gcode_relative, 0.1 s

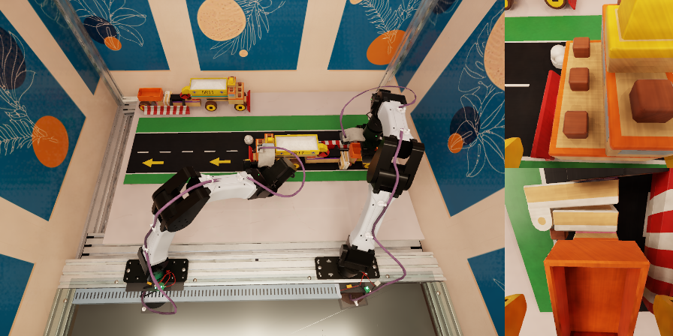R 400 -416 85, -3 0 -100, 100 -5 -3, 86. L 356 -47 84, 85 3 -53, 3 -100 -2, 92. Camera -166 -1 943, 50 -1 -87, -1 -100 0

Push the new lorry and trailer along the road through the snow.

T1 G91 G1 X-0.2 Y0.3 Z-0.5 A0.0 B-0.1 C0.3 S85.5
T2 G91 G1 X0.7 Y-0.1 Z-0.5 A0.1 B0.2 C0.1 S93.0
